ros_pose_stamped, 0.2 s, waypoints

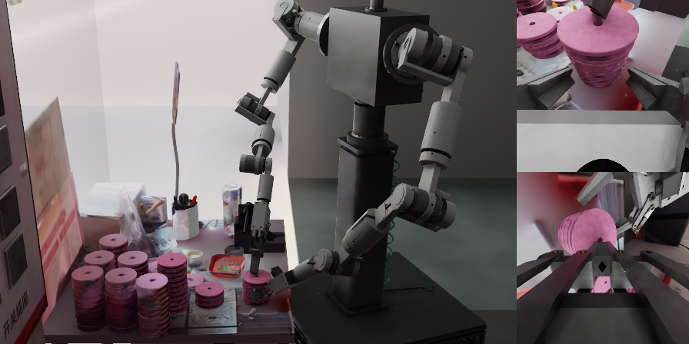R 384 115 98, 35 57 -75, 39 63 67, 0. L 369 170 38, 19 -72 -66, -97 -26 0, 74. Camera 949 1670 1020, -33 -88 -34, -94 35 0
right_pose: {position: {x: 0.3837, y: 0.1145, z: 0.0984}, orientation: {x: 0.257, y: 0.898, z: 0.343, w: 0.098}}
right_gripper: {position: 0.0000}
left_pose: {position: {x: 0.3690, y: 0.1695, z: 0.0379}, orientation: {x: 0.723, y: -0.556, z: 0.326, w: 0.251}}
left_gripper: {position: 0.0736}

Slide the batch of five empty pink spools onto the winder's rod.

right_pose: {position: {x: 0.3820, y: 0.1127, z: 0.0958}, orientation: {x: 0.259, y: 0.902, z: 0.332, w: 0.095}}
left_pose: {position: {x: 0.3718, y: 0.1639, z: 0.0368}, orientation: {x: 0.725, y: -0.554, z: 0.325, w: 0.249}}
left_gripper: {position: 0.0735}
